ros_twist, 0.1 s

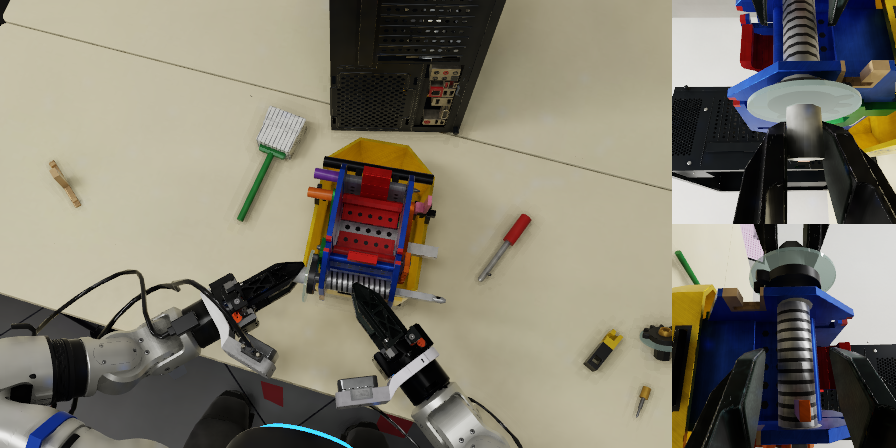R 261 0 168, 59 80 2, -1 -2 100, 37. L 266 78 167, 74 -67 0, 0 0 -100, 18. Camera 81 -28 942, 31 10 -95, 30 -96 0

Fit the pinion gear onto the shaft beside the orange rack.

right_twist: {linear: {x: 0.000, y: 0.000, z: 0.000}, angular: {x: 0.00, y: 0.00, z: 0.00}}
right_gripper: {position: 0.038}
left_twist: {linear: {x: 0.002, y: -0.011, z: -0.005}, angular: {x: 0.00, y: 0.00, z: 0.00}}
left_gripper: {position: 0.000}
